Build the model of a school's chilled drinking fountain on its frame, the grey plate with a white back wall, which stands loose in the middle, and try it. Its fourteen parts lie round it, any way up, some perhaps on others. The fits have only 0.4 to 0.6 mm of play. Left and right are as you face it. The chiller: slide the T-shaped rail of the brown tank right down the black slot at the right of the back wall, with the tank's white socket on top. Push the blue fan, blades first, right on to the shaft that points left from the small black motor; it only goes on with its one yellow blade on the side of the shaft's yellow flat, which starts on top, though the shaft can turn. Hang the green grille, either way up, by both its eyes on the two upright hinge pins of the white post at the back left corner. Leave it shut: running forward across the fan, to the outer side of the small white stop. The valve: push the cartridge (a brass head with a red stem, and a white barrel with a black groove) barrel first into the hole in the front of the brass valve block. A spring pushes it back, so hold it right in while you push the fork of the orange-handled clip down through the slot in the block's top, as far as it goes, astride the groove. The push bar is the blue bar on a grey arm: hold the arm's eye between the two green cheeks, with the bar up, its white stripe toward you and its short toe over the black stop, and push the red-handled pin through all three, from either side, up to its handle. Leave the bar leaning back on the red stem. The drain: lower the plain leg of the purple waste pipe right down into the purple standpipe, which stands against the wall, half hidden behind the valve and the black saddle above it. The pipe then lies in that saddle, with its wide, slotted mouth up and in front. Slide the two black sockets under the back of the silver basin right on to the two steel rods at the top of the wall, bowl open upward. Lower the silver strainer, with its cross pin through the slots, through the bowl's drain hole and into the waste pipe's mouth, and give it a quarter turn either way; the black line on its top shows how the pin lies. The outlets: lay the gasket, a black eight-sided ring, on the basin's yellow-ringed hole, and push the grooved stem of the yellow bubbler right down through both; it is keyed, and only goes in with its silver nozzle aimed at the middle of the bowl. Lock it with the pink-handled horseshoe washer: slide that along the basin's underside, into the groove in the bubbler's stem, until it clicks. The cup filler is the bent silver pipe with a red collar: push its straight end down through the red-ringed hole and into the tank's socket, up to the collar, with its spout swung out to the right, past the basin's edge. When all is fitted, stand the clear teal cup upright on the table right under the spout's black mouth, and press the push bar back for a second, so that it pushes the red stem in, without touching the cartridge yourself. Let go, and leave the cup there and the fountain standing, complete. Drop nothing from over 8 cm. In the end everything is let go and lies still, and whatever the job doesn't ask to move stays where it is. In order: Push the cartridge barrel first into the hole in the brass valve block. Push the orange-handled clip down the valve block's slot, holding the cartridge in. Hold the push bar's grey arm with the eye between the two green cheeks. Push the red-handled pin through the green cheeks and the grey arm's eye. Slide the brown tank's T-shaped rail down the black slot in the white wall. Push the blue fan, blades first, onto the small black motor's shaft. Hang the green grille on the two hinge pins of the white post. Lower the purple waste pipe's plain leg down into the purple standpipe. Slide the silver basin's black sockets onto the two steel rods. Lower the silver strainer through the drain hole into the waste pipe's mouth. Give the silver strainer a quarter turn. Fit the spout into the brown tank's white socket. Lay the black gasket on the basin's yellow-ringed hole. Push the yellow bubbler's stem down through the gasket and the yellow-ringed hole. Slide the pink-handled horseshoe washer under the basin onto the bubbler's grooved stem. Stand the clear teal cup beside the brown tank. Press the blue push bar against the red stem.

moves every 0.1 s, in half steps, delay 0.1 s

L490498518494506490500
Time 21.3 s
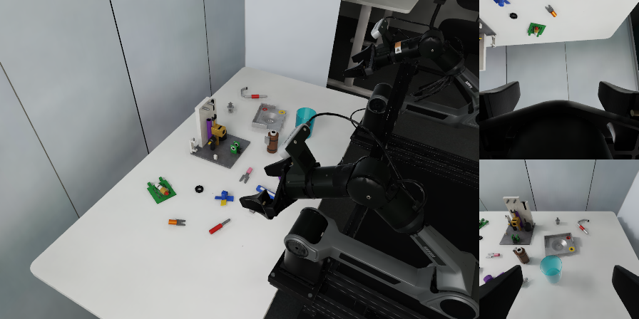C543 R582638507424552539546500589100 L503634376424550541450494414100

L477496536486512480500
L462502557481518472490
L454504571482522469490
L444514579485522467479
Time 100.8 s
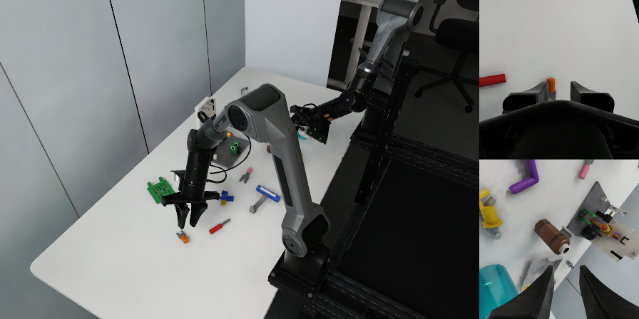C543 R536678481434567535425437480028 L460694395482589458421462452028

L485504511535502461500
L486514508535504465500
L488524503530504468500
L495534496521504476500
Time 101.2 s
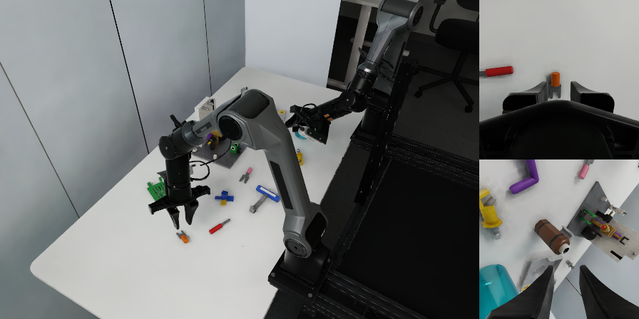C543 R536678481434567535425437480028 L458694396502597475416488447028

L500536496510502482500
L502526496506500490500
L500516500504500495500
L499508503
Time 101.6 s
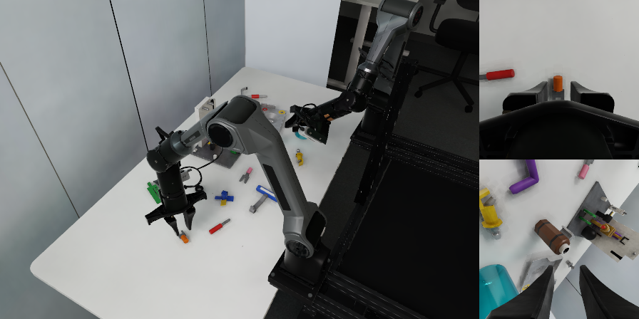C543 R536678481434567535425437480028 L458698394511597480415499447028

L498506504
L497506502
L497506502
L498506501
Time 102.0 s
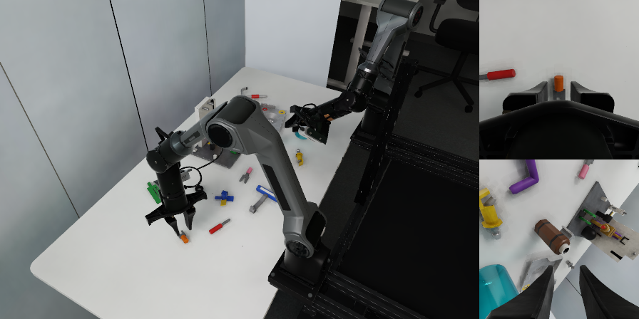C543 R536678481434567535425437480028 L458699394511597481415499447028

L498504504
L498502504
hold
hold
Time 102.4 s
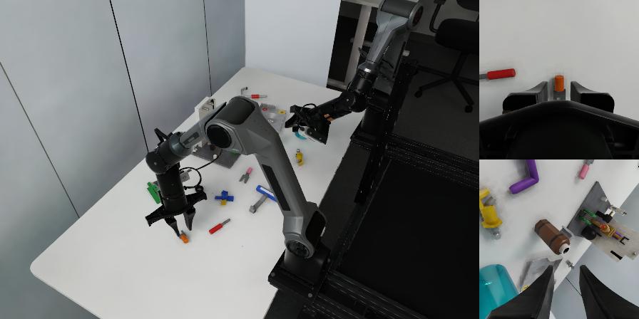C543 R536678481434567535425437480028 L458699395512598482415500447028

hold
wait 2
L501516497
L501530497
L501536495
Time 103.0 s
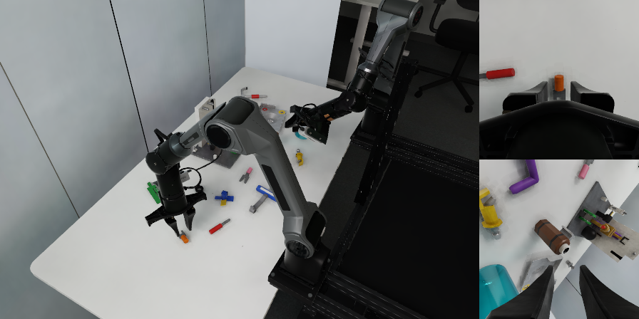C543 R536678481434567535425437480028 L458700395511598482415500447028

L505528493
L507524492
L508522490
L508522490
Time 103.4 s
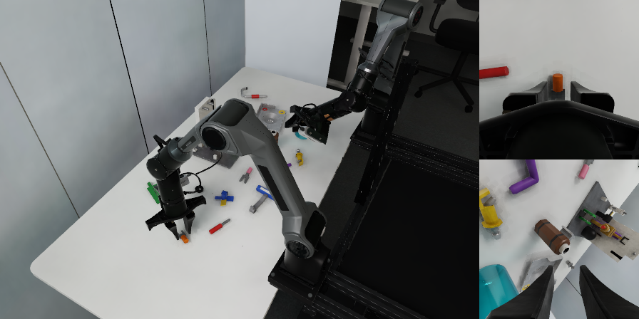C543 R536678481434567535425437480028 L457705395511598483415500447028

L508520490
L508520490
L508520490
L508516490
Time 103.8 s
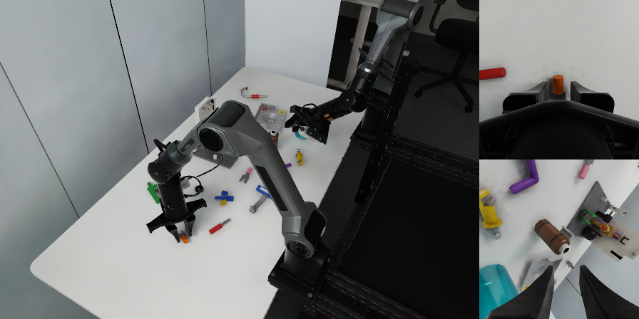C543 R536678481434567535425437480028 L457708395511598483415500447028

L508512490
L507506489
L508504490497500499472
L508504490497500499472
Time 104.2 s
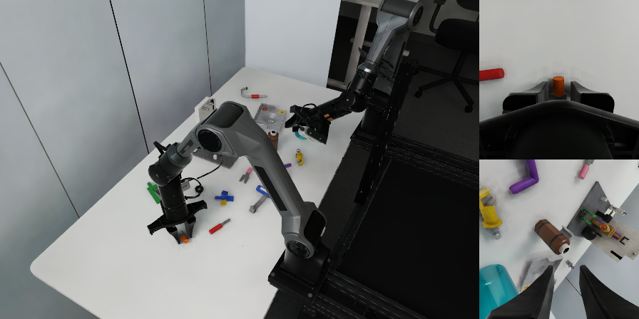C543 R536678481434567535425437480028 L457709395511598483415500447024

L507502492497500499482
L507502492496500498482
L507502492496500498482
L505502493
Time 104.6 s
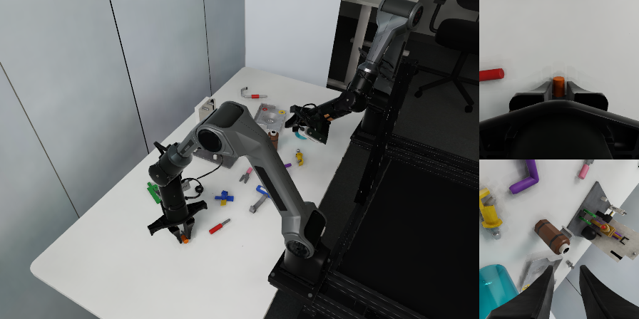C543 R536678481434567535425437480028 L457709395510598483415500447019

L506502494
L506502494
L506502494
L505502497
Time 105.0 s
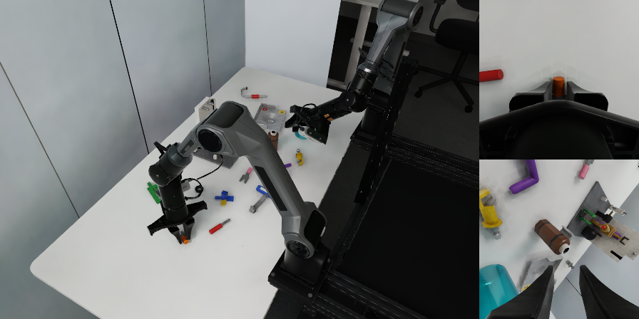C543 R536678481434567535425437480028 L457709394510598483415500447019

L505502497
L505502497
L505502497
L503502498
L503502498
L503502498
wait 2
L501480502
L499460503500502500490
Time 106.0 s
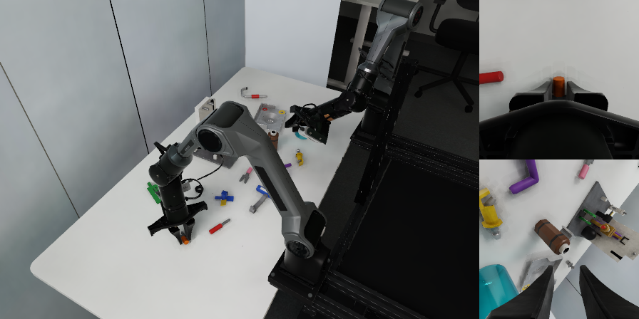C543 R536678481434567535425437480028 L458709394511598482415500447019

L499446510502490503490
L489434525506478510490
L485442534509466516490
L487454540512458516490
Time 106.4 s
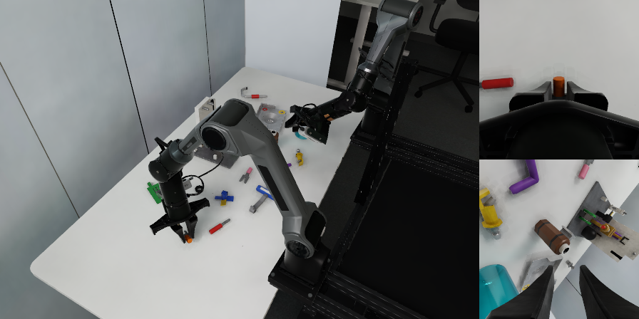C543 R536678481434567535425437480028 L461704392515597480419500442019

L486464543512454516490
L489470544511452515490
L490474546511452515490
L490474546511452515490
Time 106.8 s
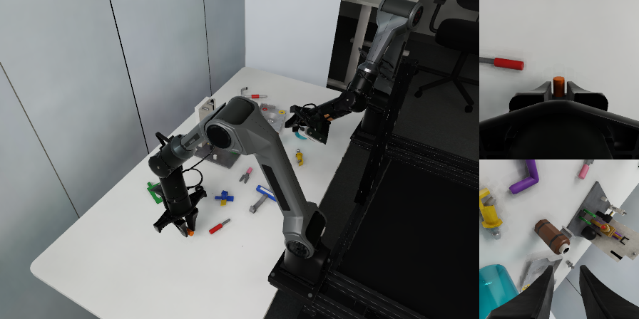C543 R536678481434567535425437480028 L461701395515598484436498423019

L488474547511452515490
L486476548511452515490
L485476546513450514490
L483476547514450515490
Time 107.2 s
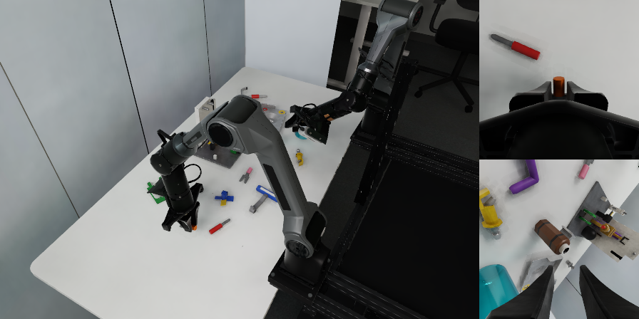C543 R536678481434567535425437480028 L463700399516598488458496409019

L482478548514450515490
L480478549514452515490
L480478549513452514490
L482478548513452514490
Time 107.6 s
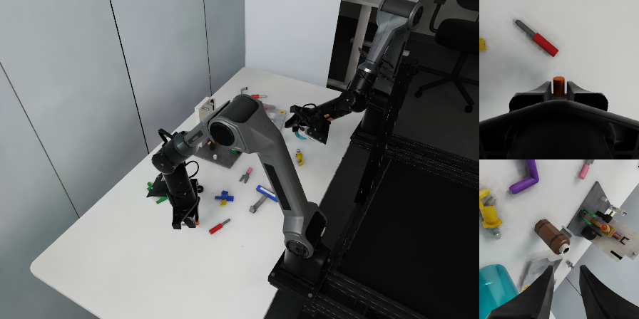C543 R536678481434567535425437480028 L464700402517598493484496401019

L482478548513450514490
L480478549513450514490
L480478549512450512490
L480478549512452512490
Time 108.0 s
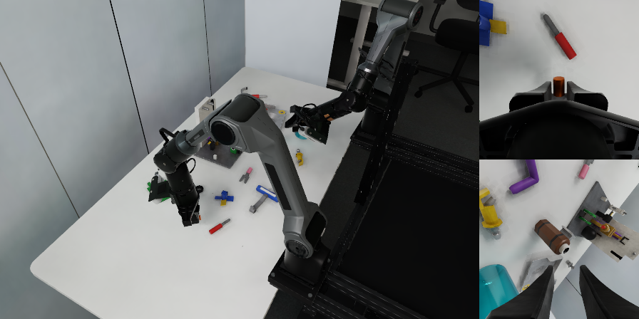C543 R536678481434567535425437480028 L465700405517598498511496401019

L480478549513452511490
L480478549513450511490
L479480547512450509490
L479480547512450509490
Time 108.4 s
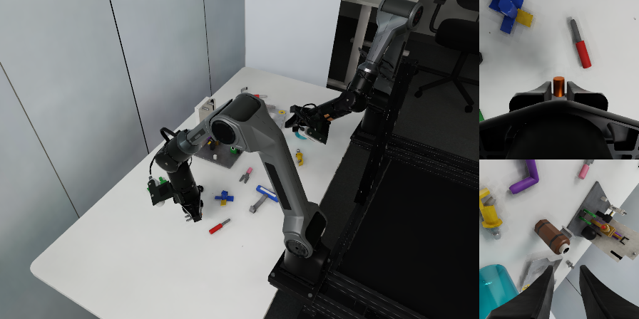C543 R536678481434567535425437480028 L466700409517598503536496407019

L479482547512450509490
L481484546512450509490
L481486546511452507490
L481488546510452506490
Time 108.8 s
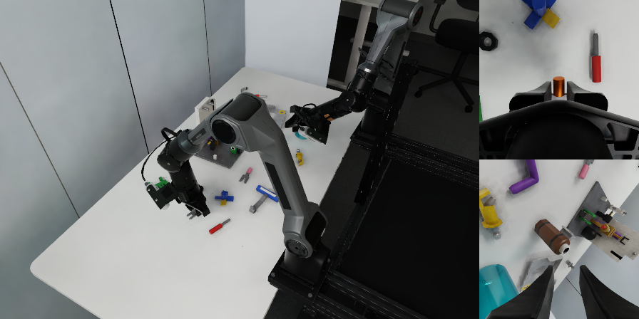C543 R536678481434567535425437480028 L467700413517598508560496420019

L480490544510454506490
L479496543510456506490
L478508538508464507490
L478516534508472507490
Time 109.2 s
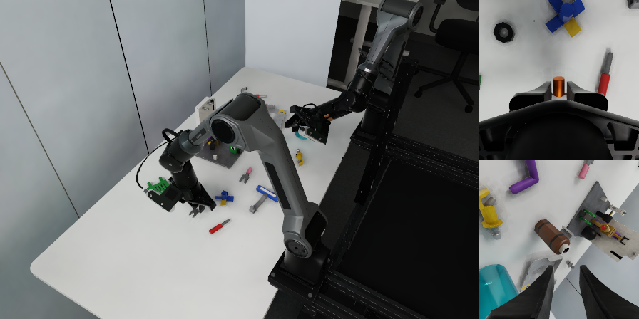C543 R536678481434567535425437480028 L467702416516598512577495436019

L480512530508482509490
L478508527508490509490
L477504525509494511490
L477504525509496511490
